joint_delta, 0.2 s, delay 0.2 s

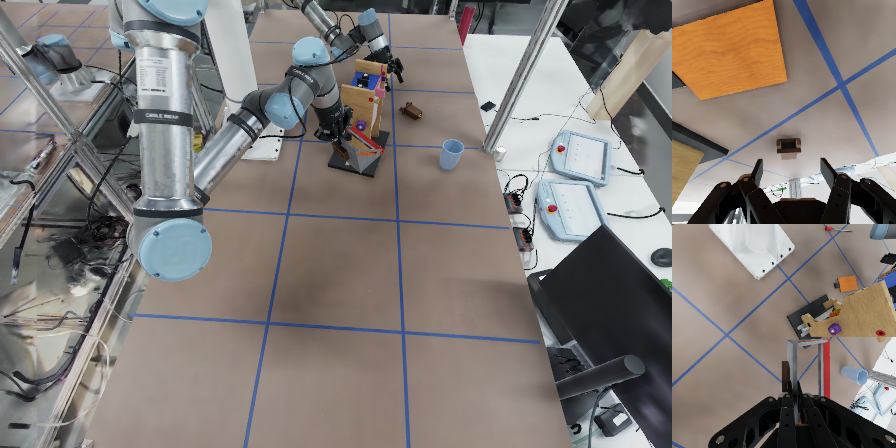R joints 49 -91 139 -86 118 -75, 380 -346 316, 21 21 -95, 69 66 30, 7. L joints -44 -111 -81 -154 -102 -208, 603 270 92, 48 -41 -78, 66 75 2, 86. Camera 414 -1141 1008, -3 58 -82, 100 6 0

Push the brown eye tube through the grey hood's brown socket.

R500500500500500500493 L507469559463512477499
